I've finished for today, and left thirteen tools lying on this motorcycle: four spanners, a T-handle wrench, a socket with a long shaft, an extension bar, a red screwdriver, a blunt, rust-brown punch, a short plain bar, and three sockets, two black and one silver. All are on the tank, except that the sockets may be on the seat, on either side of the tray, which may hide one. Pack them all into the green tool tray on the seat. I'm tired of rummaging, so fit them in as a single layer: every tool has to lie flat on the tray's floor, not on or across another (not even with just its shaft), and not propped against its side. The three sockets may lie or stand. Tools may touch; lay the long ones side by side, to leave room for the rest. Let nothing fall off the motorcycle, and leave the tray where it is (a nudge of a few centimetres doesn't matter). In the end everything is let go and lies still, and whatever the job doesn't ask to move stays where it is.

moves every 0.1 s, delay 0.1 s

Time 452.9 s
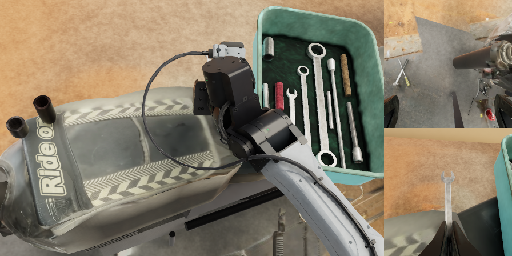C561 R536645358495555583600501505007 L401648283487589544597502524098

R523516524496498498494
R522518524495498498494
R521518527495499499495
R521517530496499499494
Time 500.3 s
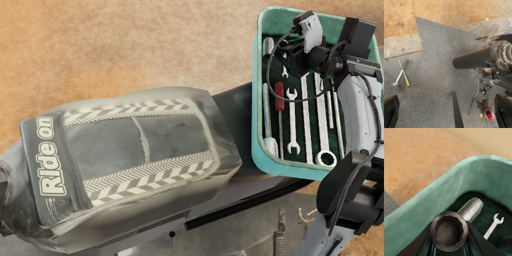C561 R582665396449552569579496561031 L401648283487589544597502524098

R499544499494498503490
R499538499494498503490
R499536499494498503490
R499536500494499503490
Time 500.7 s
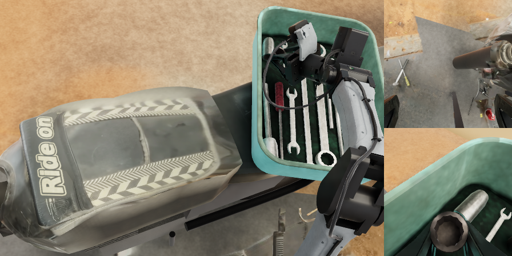C561 R582670396449552568579496562031 L401648283487589544597502524098

R499537499494499503490
R499538499493499503490
R499537499493499503490
R499537500494499503490
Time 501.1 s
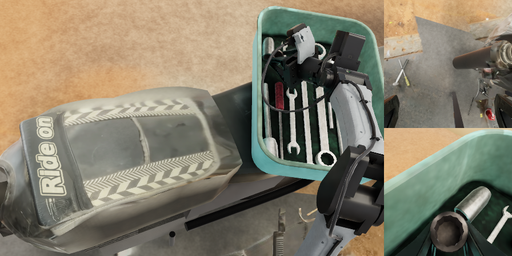C561 R582673396449552569579495562031 L401648283487589544597502524098

R499536499493499503490
R498535498492499503490
R499532499493499503490
R499531499493499503490
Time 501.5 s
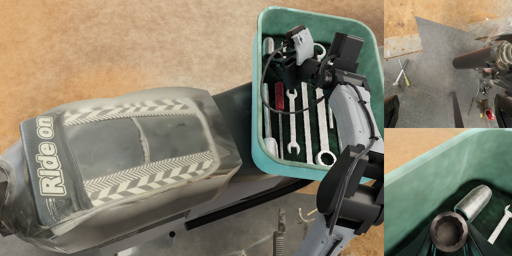C561 R582675397449552569579495562031 L401648283487589544597502524098

R499531499493499503490
R499531499493499503490
R498527498494499503490
R499515498496499502490
R499503499
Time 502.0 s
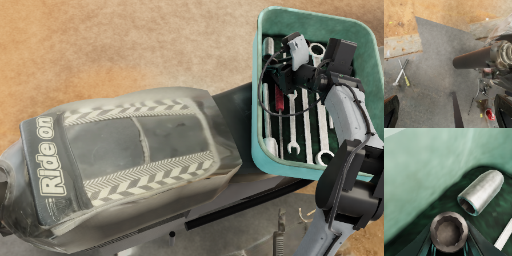C561 R582682396448555565578500562031 L401648283487589544597502524098

hold
hold
hold
hold
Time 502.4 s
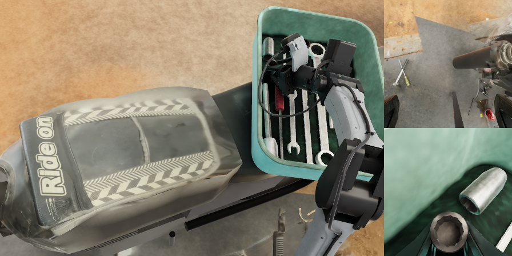C561 R582683396447555565578501563031 L401648283487589544597502524098

hold
R501498501
R501500501
R501501501
R501501501501500500515
R501501501501500500515
R501501501500500500513
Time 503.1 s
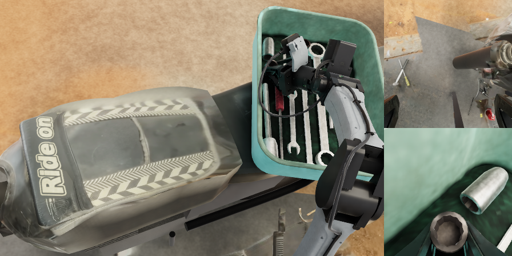C561 R581683396447555565578501563038 L401648283487589544597502524098

R501501501
R501501502
R501501502
R504489497
R507477493
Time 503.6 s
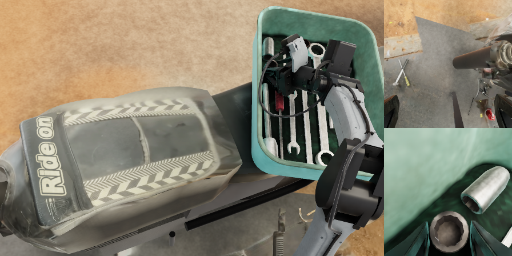C561 R581683396446555564577502563045 L401648283487589544597502524098

R512457488
R515438484504500499500
R516422482505505496500
R509432487507504496500
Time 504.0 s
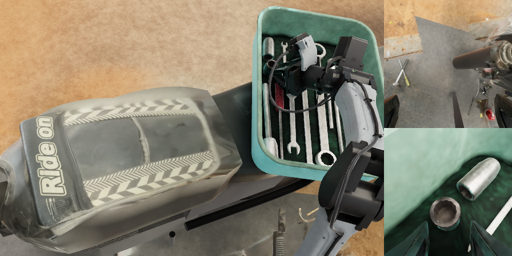C561 R586678392447559561579508561045 L401648283487589544597502524098

R508427485507507494500
R511436474500514494506
R516437463496520493506
R518442458496523492509
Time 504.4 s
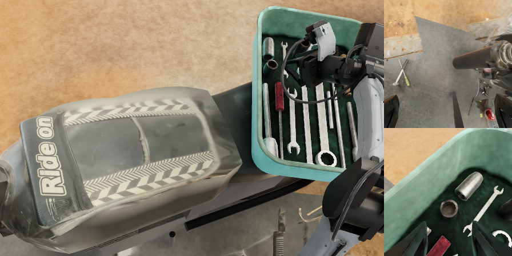C561 R589663386453562563583506556049 L401648283487589544597502524098

R517449457497524492506
R515464464498521494500
R514479461494522496507
R513491456490523497506
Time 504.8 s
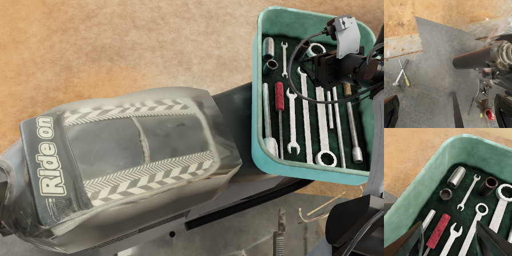C561 R593648375470566569592500540058 L401648283487589544597502524098

R512495461491520498500
R512490460493521497507
R511489455492521498507
R510490457493520498500
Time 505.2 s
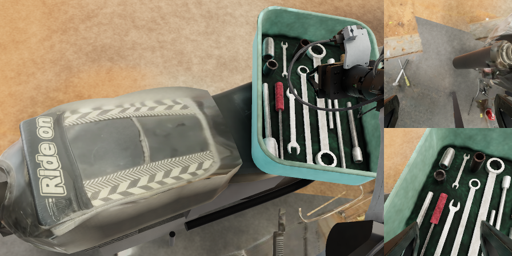C561 R596646364483573566597501523067 L401648283487589544597502524098

R511487457494520498500
R511490457494519499500
R511491459494518499500
R510491465496515498500
